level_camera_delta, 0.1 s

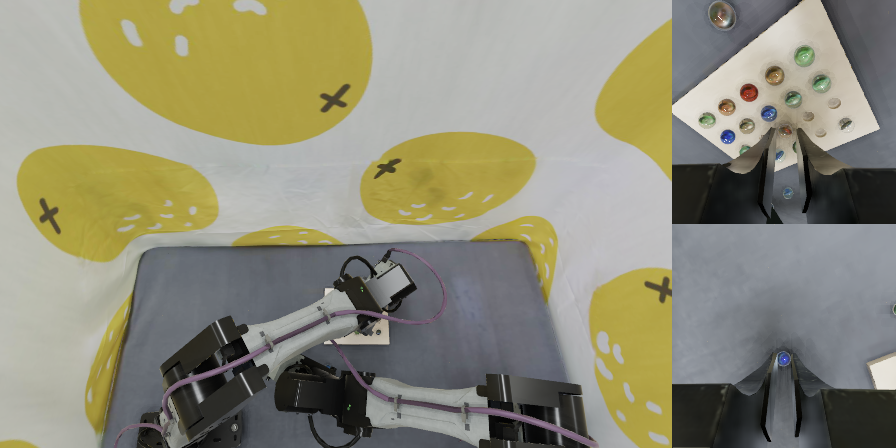R -59 830 15, -53 81 25, 41 -1 91, 12. L 57 826 137, 14 97 22, 82 1 -57, 18. Camera 851, 1 91 41, 100 -1 0

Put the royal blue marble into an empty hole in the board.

R500500500500500500491 L501485500501500497499
